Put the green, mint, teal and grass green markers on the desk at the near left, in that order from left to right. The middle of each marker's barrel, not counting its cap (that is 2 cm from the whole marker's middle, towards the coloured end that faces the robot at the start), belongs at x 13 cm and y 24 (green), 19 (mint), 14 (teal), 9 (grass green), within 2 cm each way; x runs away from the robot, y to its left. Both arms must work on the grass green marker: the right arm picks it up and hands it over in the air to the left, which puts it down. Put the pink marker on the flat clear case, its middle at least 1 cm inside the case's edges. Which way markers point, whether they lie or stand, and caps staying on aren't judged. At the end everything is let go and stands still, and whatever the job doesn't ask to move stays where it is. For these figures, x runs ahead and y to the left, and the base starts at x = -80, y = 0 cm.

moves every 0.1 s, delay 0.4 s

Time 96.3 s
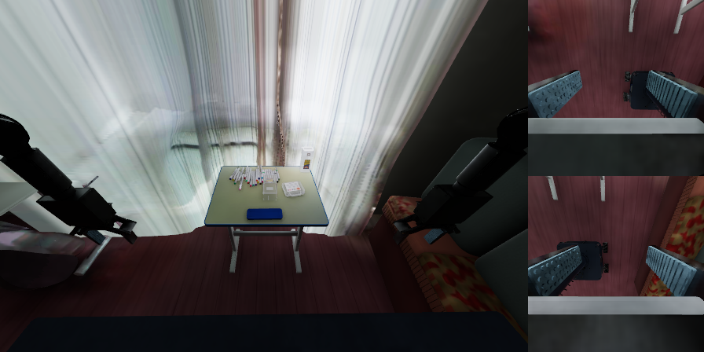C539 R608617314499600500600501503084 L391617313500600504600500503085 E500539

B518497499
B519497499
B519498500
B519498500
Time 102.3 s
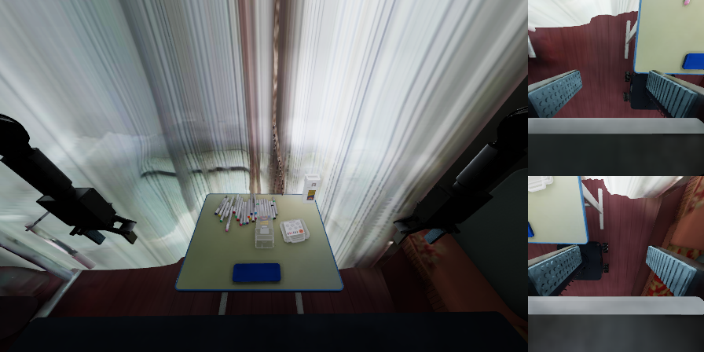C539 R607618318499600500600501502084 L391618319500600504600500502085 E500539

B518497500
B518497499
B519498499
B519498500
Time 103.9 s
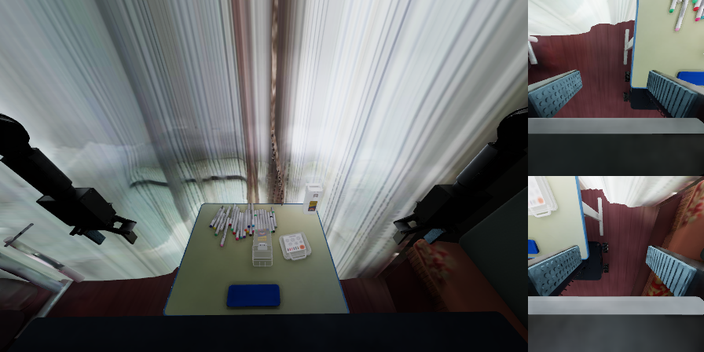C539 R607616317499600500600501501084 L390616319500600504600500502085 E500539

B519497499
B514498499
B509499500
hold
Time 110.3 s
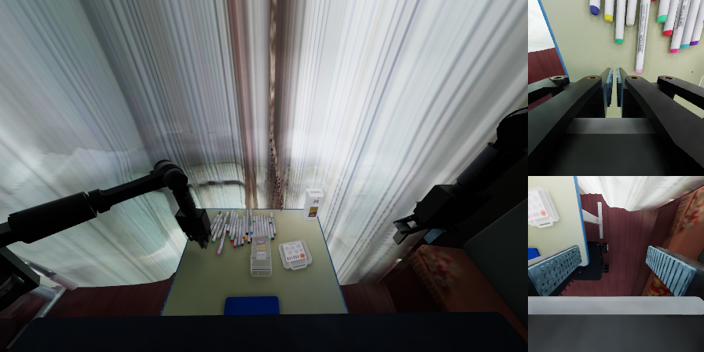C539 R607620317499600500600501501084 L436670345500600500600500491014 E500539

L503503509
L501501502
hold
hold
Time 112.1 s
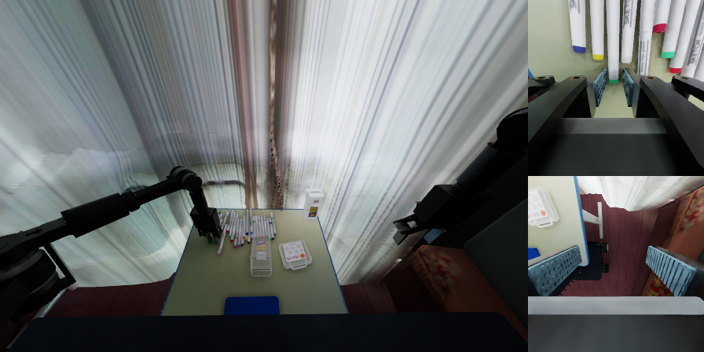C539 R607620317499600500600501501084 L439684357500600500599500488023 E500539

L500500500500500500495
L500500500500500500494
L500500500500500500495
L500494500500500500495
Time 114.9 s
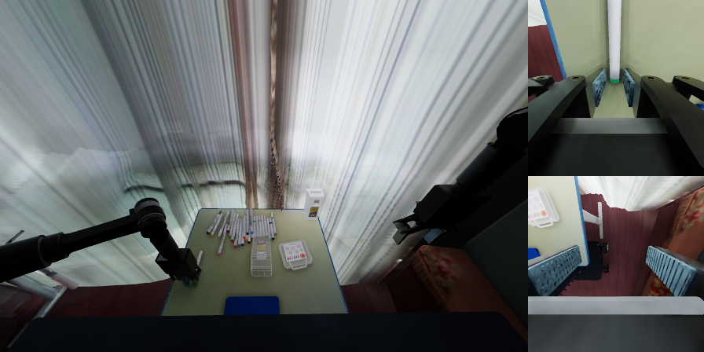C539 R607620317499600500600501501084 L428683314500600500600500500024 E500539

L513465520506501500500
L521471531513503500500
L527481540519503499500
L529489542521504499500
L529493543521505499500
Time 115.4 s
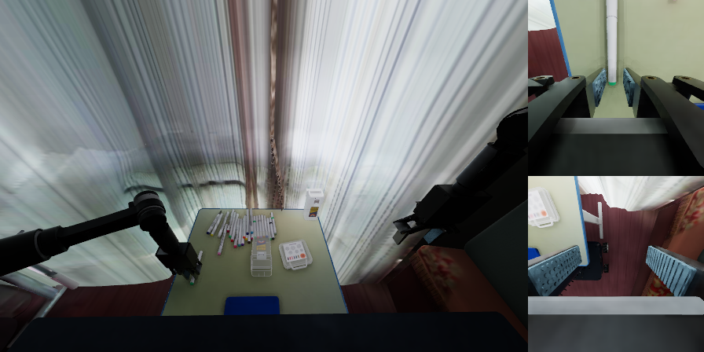C539 R607620317499600500600501501084 L429678317500600502600500501024 E500539

L525502537518504499500
L521511530515503499500
L512515516509502500500
L504515505503501500500
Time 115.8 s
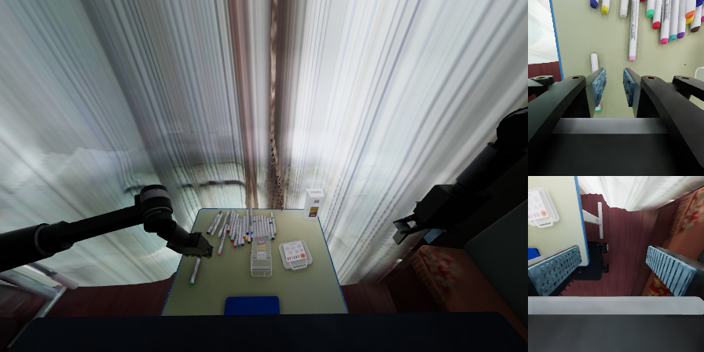C539 R607620317499600500600501501084 L441668335502595530600500496025 E500539

L501509500
L500503500
hold
hold
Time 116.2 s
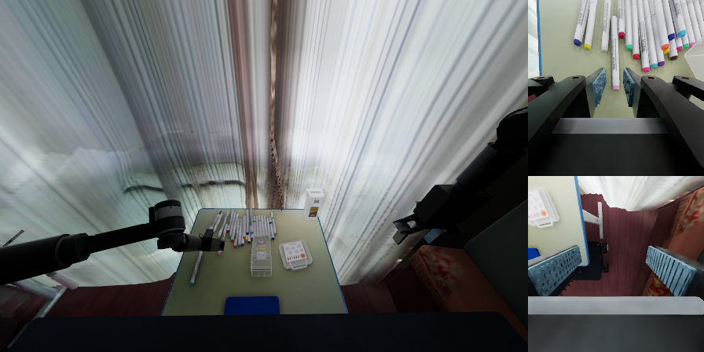C539 R607620317499600500600501501084 L448671345504588546600499492025 E500539

hold
L501504501500498500500
L502509502500497500500
L502517501
L501522500500499500500
L500517499
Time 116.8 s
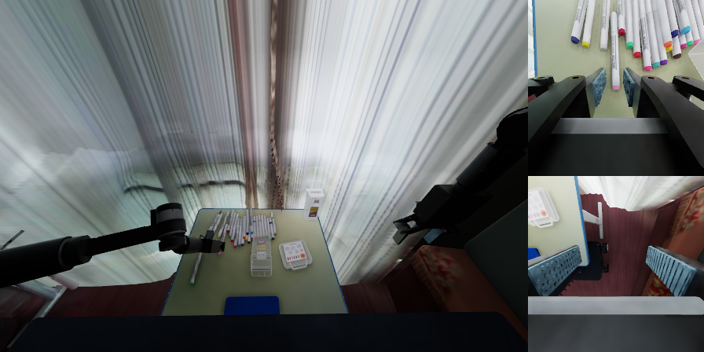C539 R607620317499600500600501501084 L448674346504588547600499491025 E500539

L500509499
L500504500500500500495
L500502500500500500495
L500501500500500500495
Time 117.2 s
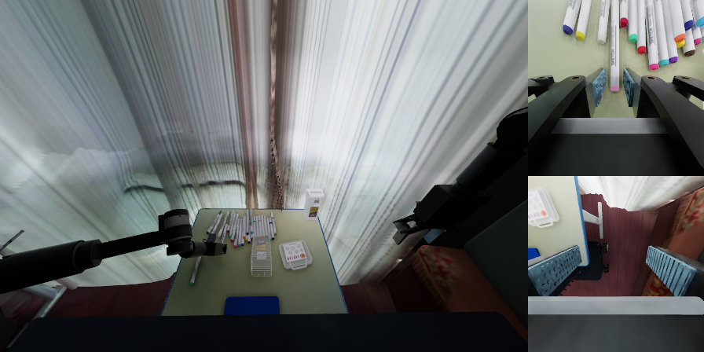C539 R607620317499600500600501501084 L449681346503588547600499495025 E500539

L500500500500500500490
L500500500500500500495
L500500500500500500491
L500500500500500500493
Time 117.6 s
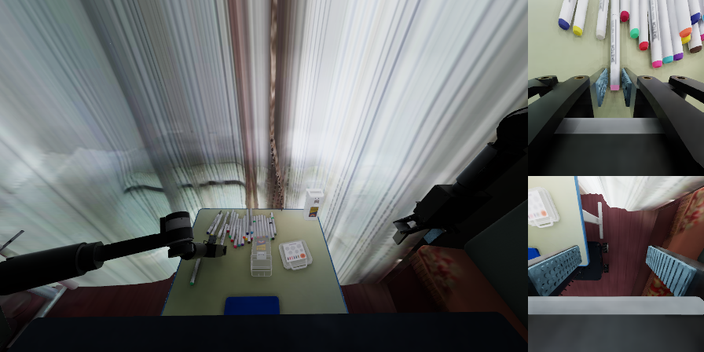C539 R607620317499600500600501501084 L449682346503588547600500495020 E500539

L500500500500500500495
L500500500500500500494
L500500500500500500505
L500495500
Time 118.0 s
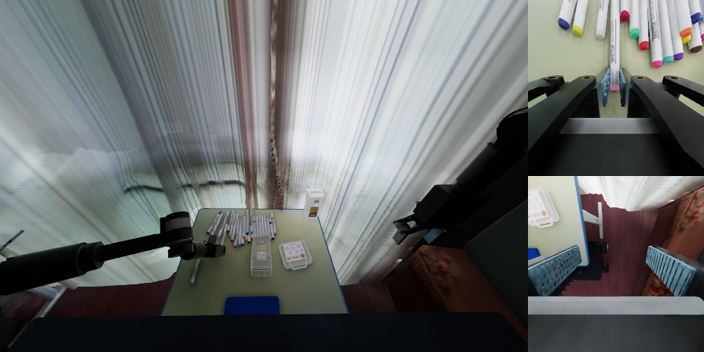C539 R607620317499600500600501501084 L449682346503588547600500495012 E500539

L501489500
L502477500
L503467499
L506454500
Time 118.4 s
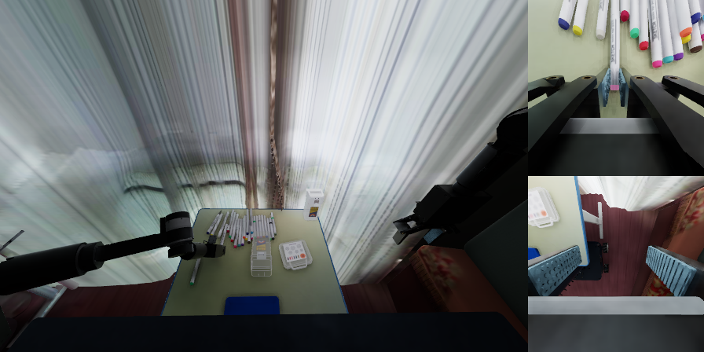C539 R607620317499600500600501501084 L449682346503588547600499495011 E500539

L508444499
L521445497
L534451494500501500500
L549467488500503500500
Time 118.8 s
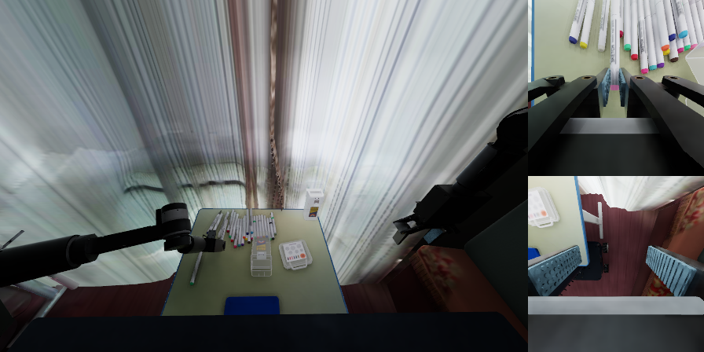C539 R607620317499600500600501501084 L450671346503588547600499495011 E500539

L557483485500504500500
L561493484500504501500
L562499483501503501500
L563502482501504500500
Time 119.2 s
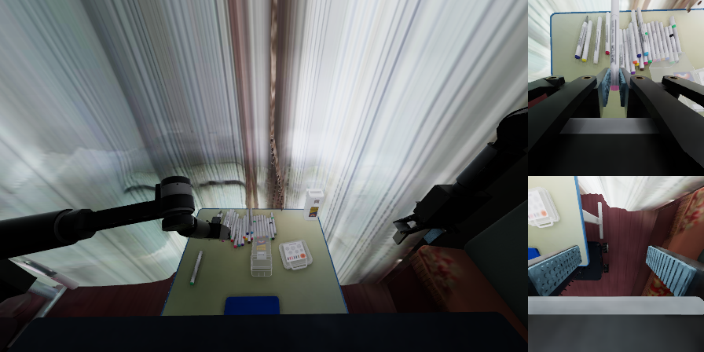C539 R607620317499600500600501501084 L461650344504588547600499494011 E500539

L563502482500504500500
L562502483500503500500
L563502483500504500500
L559507483500504500500
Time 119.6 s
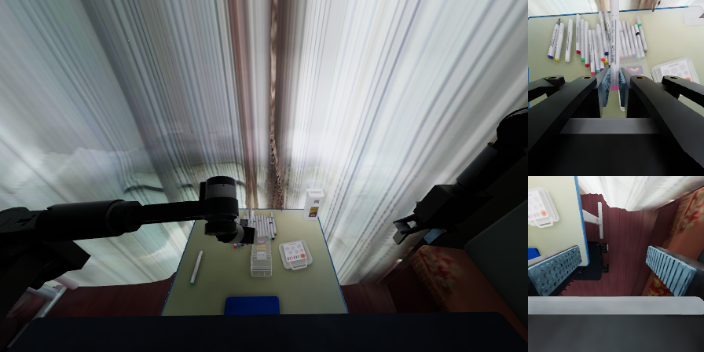C539 R607620317499600500600501501084 L486647337505588547599500490011 E500539

L556511483500503500500
L541522487
L528532490500502500500
L513537495
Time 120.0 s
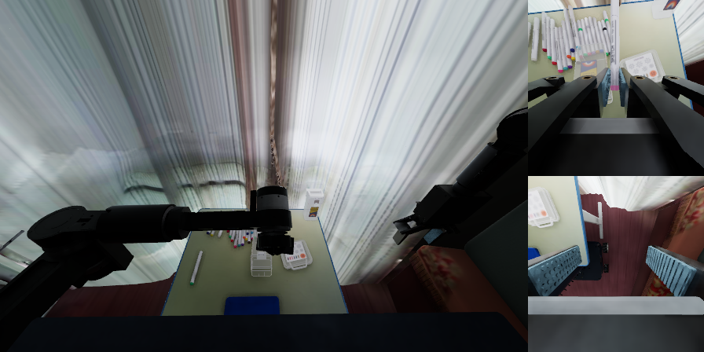C539 R607620317499600500600501501084 L512648331507588547599500486011 E500539

L503537497
L499533499
L498531499
L499521499
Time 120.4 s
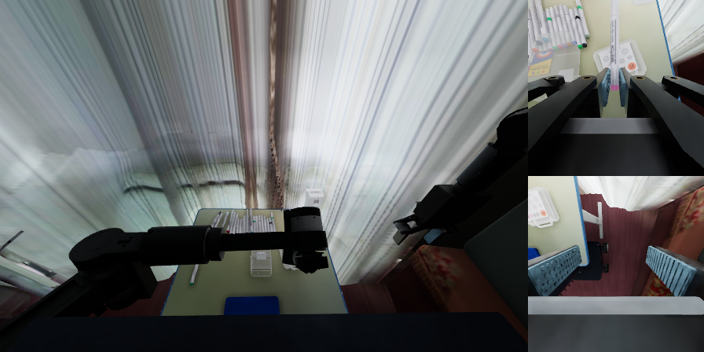C539 R607620317499600500600501501084 L526657327508588547599500483011 E500539

L499513500
L500506500
hold
hold
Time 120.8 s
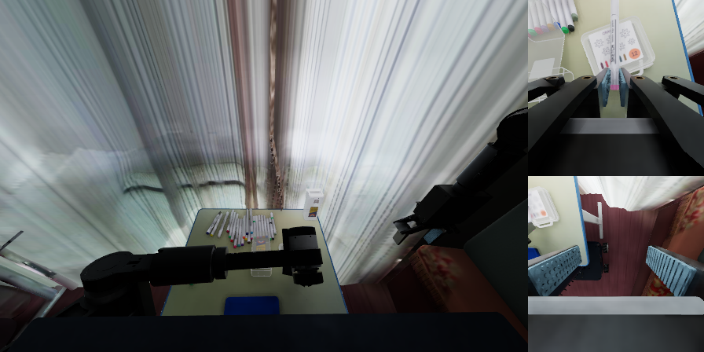C539 R607620317499600500600501501084 L527672326508588547598500483011 E500539

hold
hold
L500500500500500500515
L500500500500500500515
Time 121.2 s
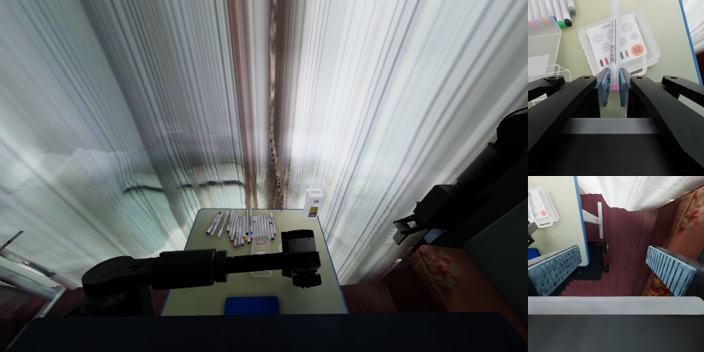C539 R607620317499600500600501501084 L527674326508588547599500483011 E500539

L500500500500500500512
hold
hold
hold
L498493500
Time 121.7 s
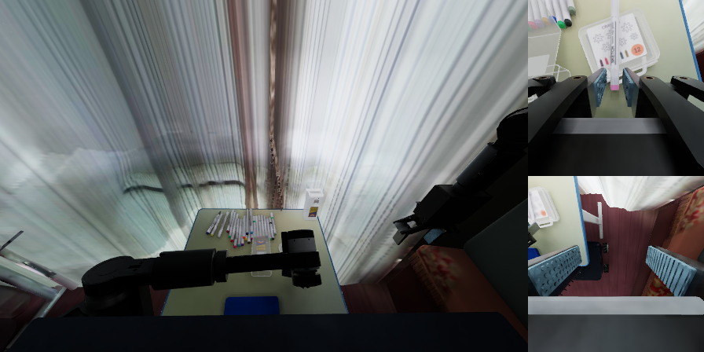C539 R607620317499600500600501501084 L527674326508588547599500483023 E500539

L497487501
L494473503
L490460505
L478455511498498500500
L468453515496497500500
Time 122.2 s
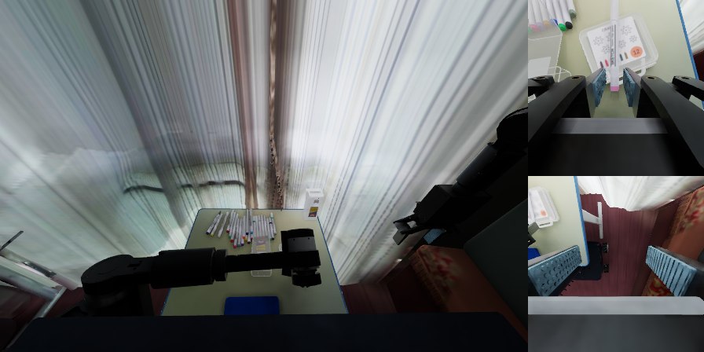C539 R607620317499600500600501501084 L527672327509588547598500482024 E500539

L456468519494496500500
L447483524493494501500
L445491524492493501500
L444495525492493500500
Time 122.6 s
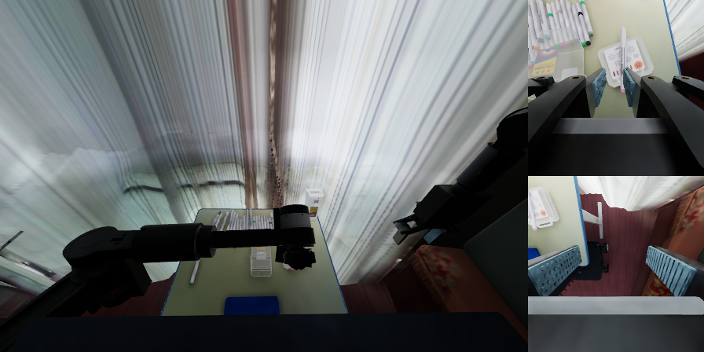C539 R607620317499600500600501501084 L520656329508589545599499484024 E500539

L444497525492493500496
L444497525491492501500
L450509522492493501495
L456521519493494500500
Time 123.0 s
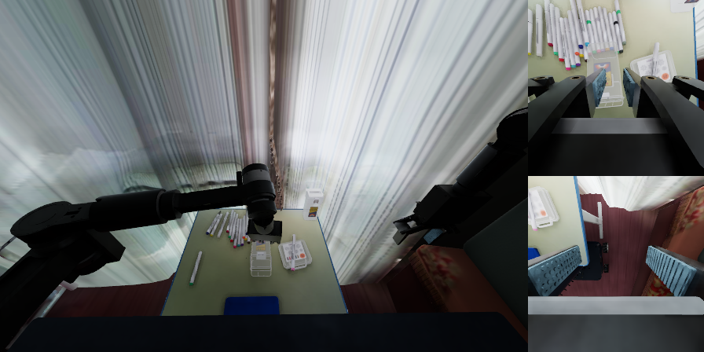C539 R607620317499600500600501501084 L498649339504594535600499492024 E500539

L474533511496496500500
L490540504
L497531501
L499519500
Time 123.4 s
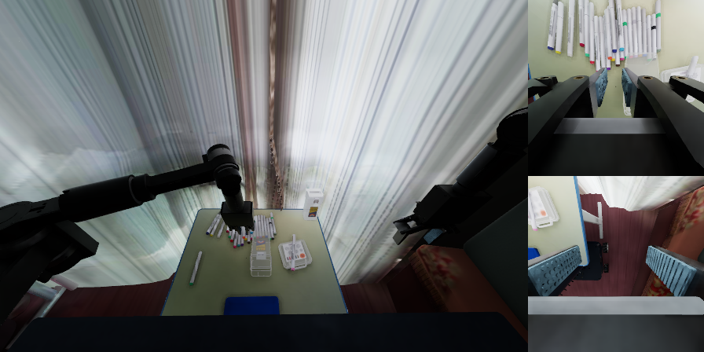C539 R607620317499600500600501501084 L476651348500597524600500501020 E500539

L500509500
L500502499
hold
hold
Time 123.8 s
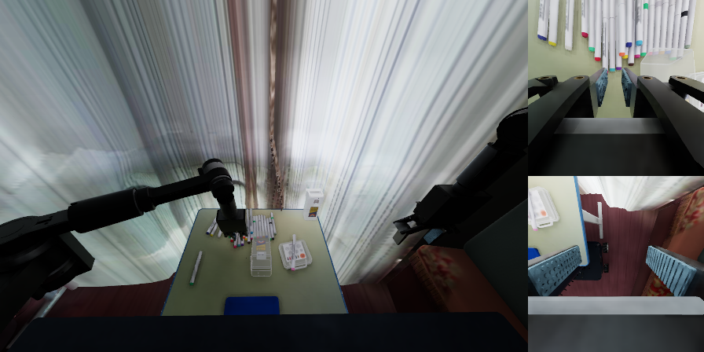C539 R607620317499600500600501501084 L471664349499598521600500504020 E500539

L500505500497500500500
L501509499495500500500
L502518497492500500500
L503525495489500499500
L504528494488500499500
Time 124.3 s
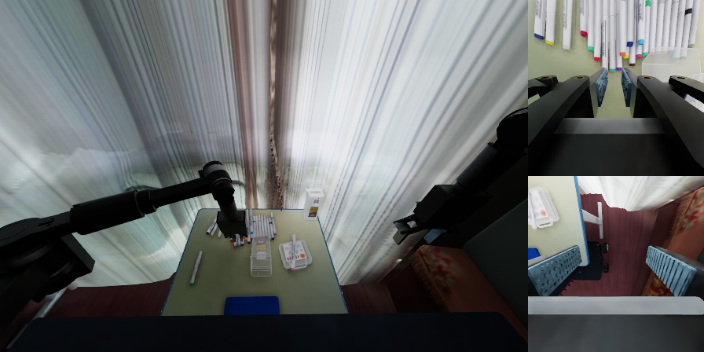C539 R607620317499600500600501501084 L471666350499598520600500503020 E500539

L504527495489500500500
L502522498494499500500
L502518498
L497511499
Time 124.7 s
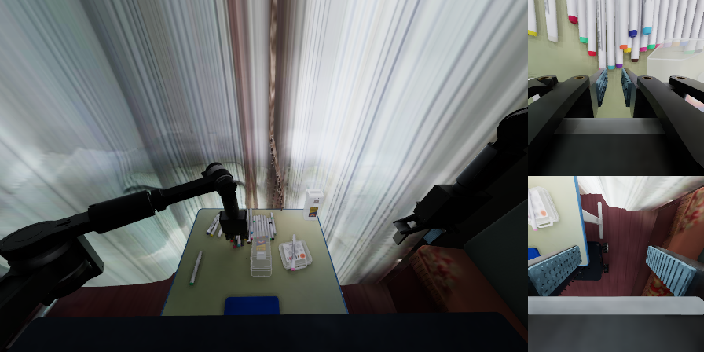C539 R607620317499600500600501501084 L472674349500600508600500503020 E500539

L494505499
L494502500
L494501500
L496501503
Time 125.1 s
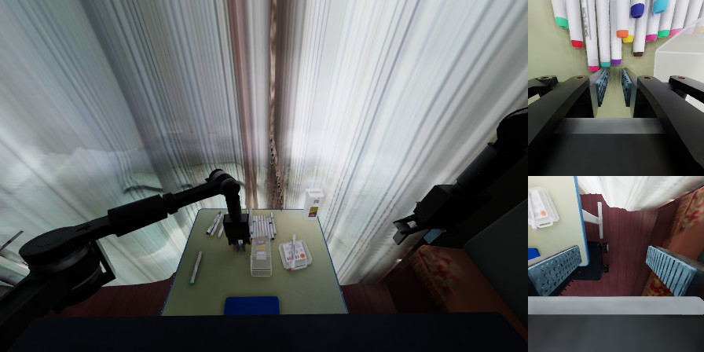C539 R607620317499600500600501501084 L473683347500600500600500503020 E500539

L498500507
L499500509
L500500508
L501500504500500500495
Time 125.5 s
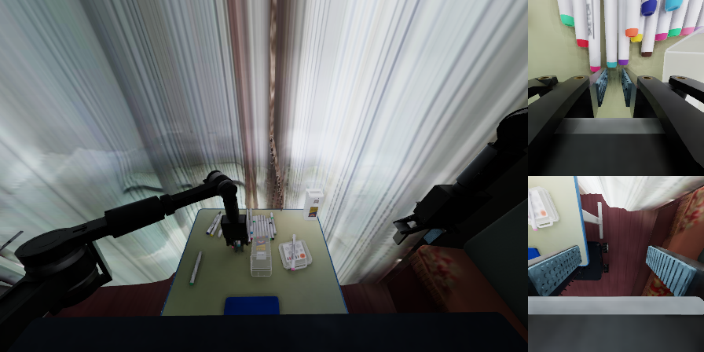C539 R607620317499600500600501501084 L470684347500600499600500503020 E500539

L501500501500500500495
L500500500500500500490
L500500500500500500492
L500500500500500500493
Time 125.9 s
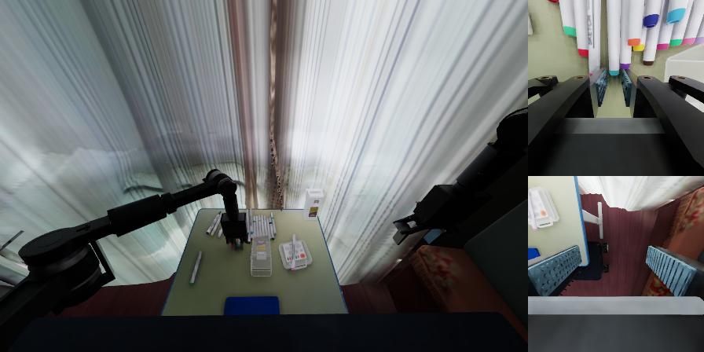C539 R607620317499600500600501501084 L470684350500600499600500503019 E500539

L500500500500500500494
L500500500500500500495
L500494500500500500495
L500489500500500500505
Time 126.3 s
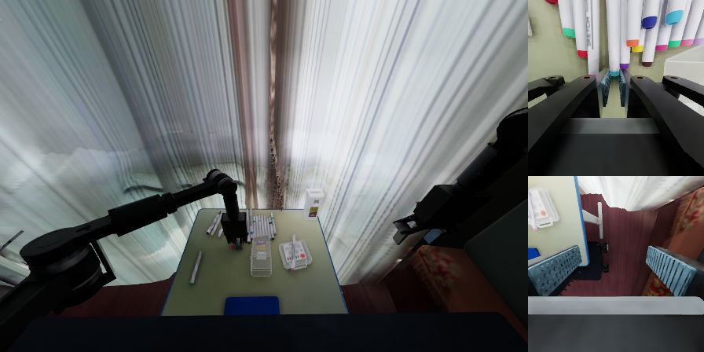C539 R607620317499600500600501501084 L470684350500600499600500503012 E500539

L500477500
L499467500
L491471481
L484479461
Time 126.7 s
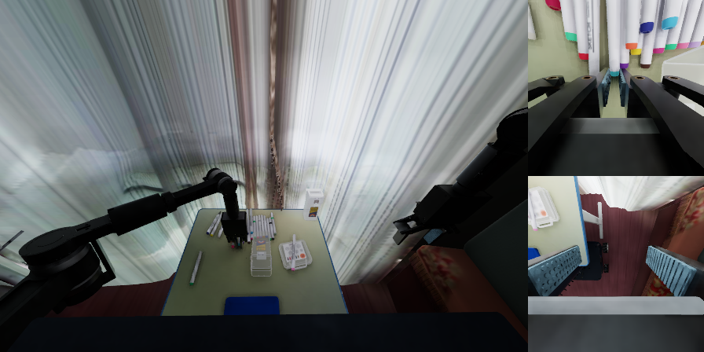C539 R607620317499600500600501501084 L470683351500600500600500503011 E500539

L479489450500502500500
L475497445
L474500443500502500500
L474501443
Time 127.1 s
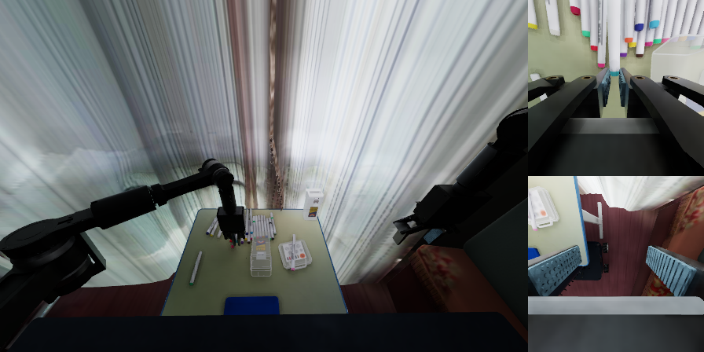C539 R607620317499600500600501501084 L469672348500600500600500503011 E500539

L480512456
L484523469
L493528483
L498531495
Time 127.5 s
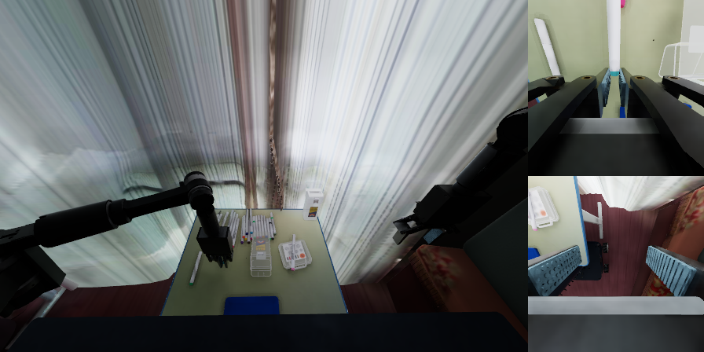C539 R607620317499600500600501501084 L460669324501600500600499501011 E500539

L500522499
L500511499
L500505500500501500515
L500502500500501500515
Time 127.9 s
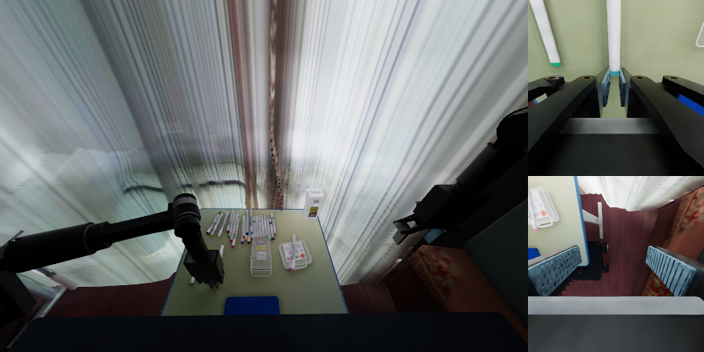C539 R607620317499600500600501501084 L453677310500600500600500501011 E500539

L500501500500500500512
hold
hold
hold
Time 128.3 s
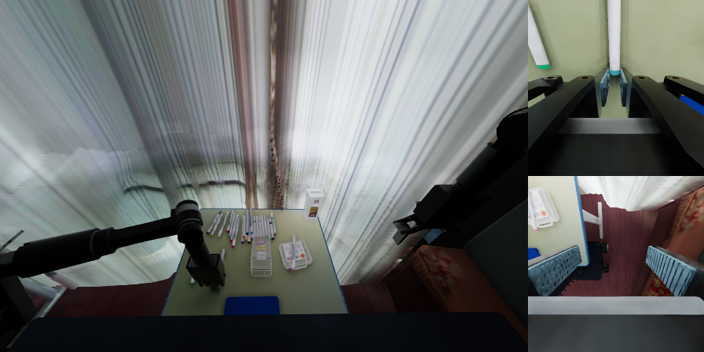C539 R607620317499600500600501501084 L453683309500600500600500500014 E500539

L500493503
L500486506
L501476520
L501468533
L502475549500501500500
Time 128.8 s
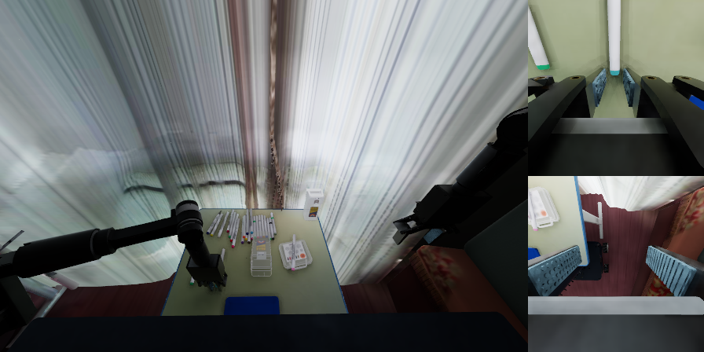C539 R607620317499600500600501501084 L453683310500600500600500500025 E500539

L503484562
L504490564500502500500
L504494566
L503503556500501500495
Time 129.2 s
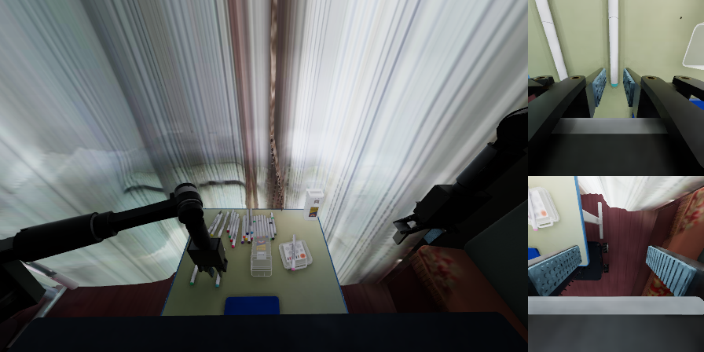C539 R607620317499600500600501501084 L453674318500600500600500500025 E500539

L503510548500501500495
L503514528
L503515508
L500509502
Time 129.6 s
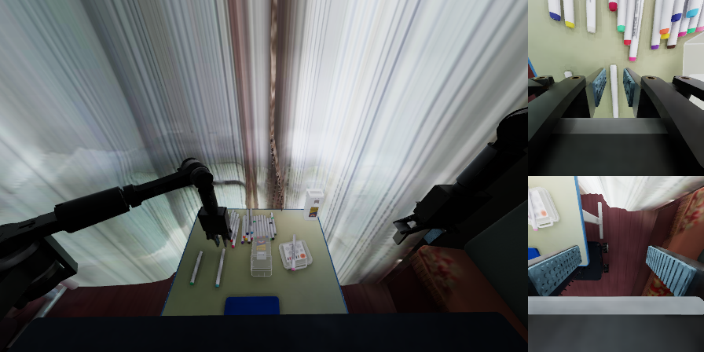C539 R607620317499600500600501501084 L454670348500600500600500496024 E500539

L500503500
hold
hold
L497504500500501500500
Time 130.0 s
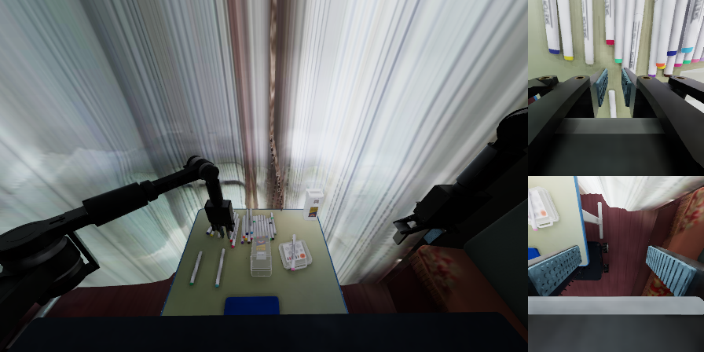C539 R607620317499600500600501501084 L455675358500600499600500496019 E500539

L495509499
L495515499500501500500
L496518499
L499516499
L501513500
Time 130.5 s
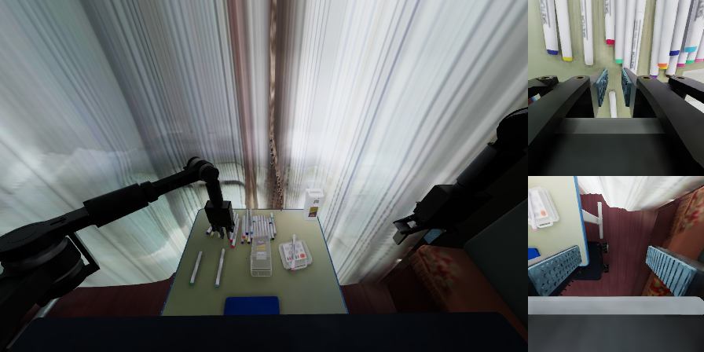C539 R607620317499600500600501501084 L455676358500600499600500495019 E500539

L504507500
L506502499
L507500499
L507500499
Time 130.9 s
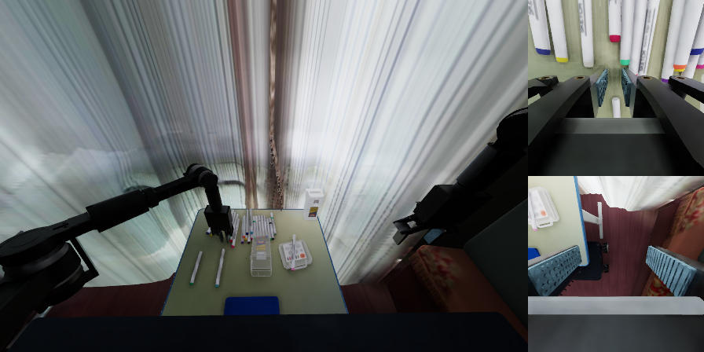C539 R607620317499600500600501501084 L453683358500600499600500494019 E500539

L504500502
L501500506
L501500508
L501500508
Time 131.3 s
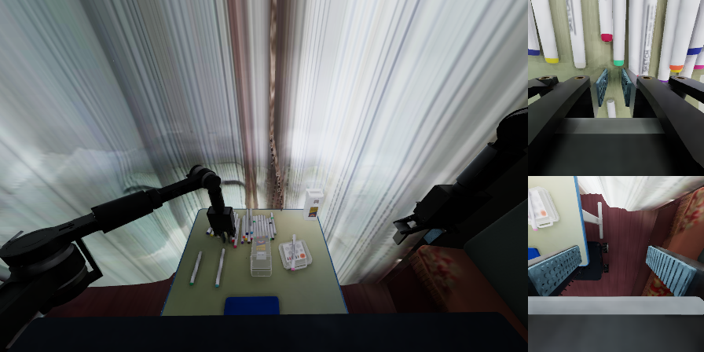C539 R607620317499600500600501501084 L456684358500600499600500494019 E500539

L501500507
L501500507
L501500504501500500495
L501500501501500500495
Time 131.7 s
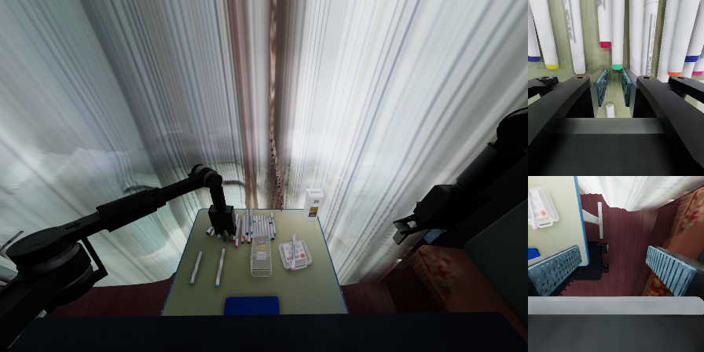C539 R607620317499600500600501501084 L456684360500600499600500494019 E500539

L499501501500500500490
L500500500500500500492
L500500500500500500493
L499500500500500500494
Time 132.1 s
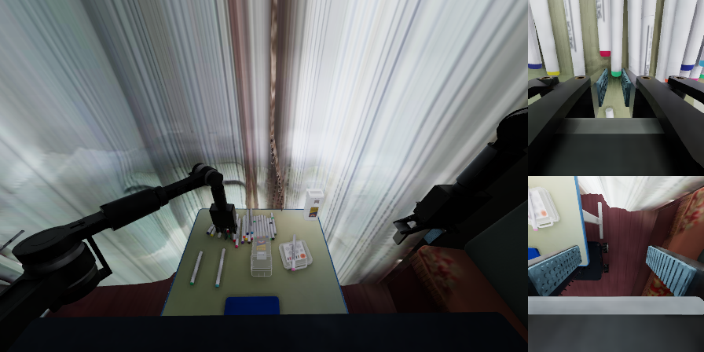C539 R607620317499600500600501501084 L457684362500600499600500494019 E500539

L500500500500500500495
L500500500500500500495
L500500500500500500505
L500495500
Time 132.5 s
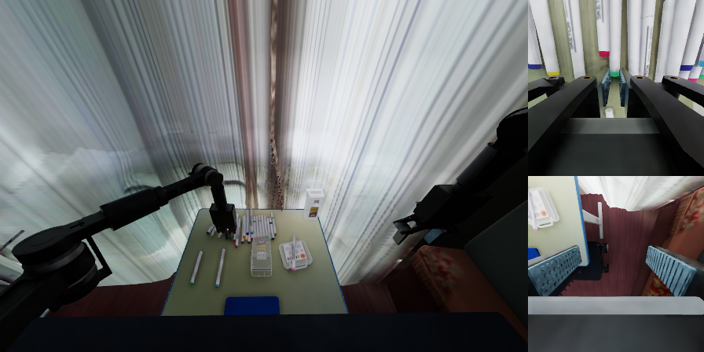C539 R607620317499600500600501501084 L457684362500600500600500494011 E500539

L501489500
L500478500
L500469500
L494472483
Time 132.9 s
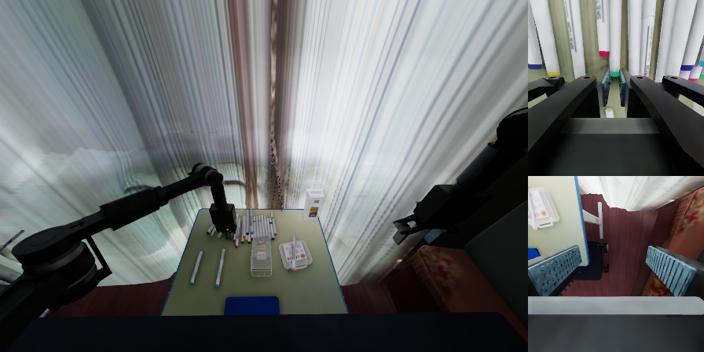C539 R607620317499600500600501501084 L457684362500600500600500494011 E500539

L488477464500499500500
L484488451500499500500
L481497446500498500500
L480500442
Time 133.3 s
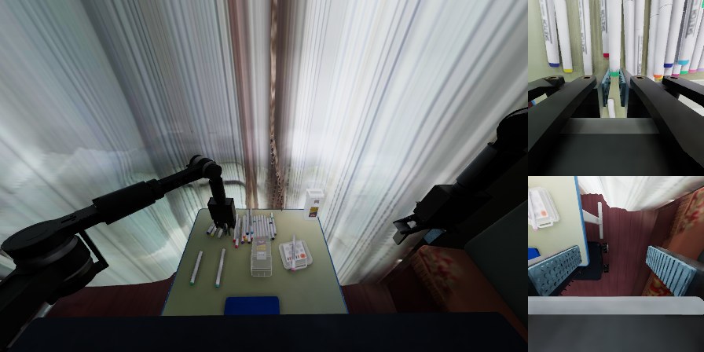C539 R607620317499600500600501501084 L457674362500600501600500494011 E500539

L480500442500498500500
L481500444
L481501444500498500500
L485513457
